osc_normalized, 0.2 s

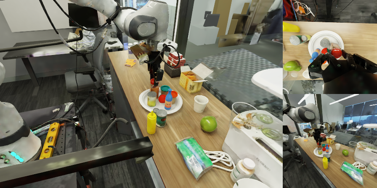R 624 75 103, 0 1 -100, -2 100 1, 44. Camera 361 -532 505, 25 77 -59, 95 -31 0

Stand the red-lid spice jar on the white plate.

[-0.001, 0.001, 0.001, -0.008, -0.004, -0.004, -0.42]
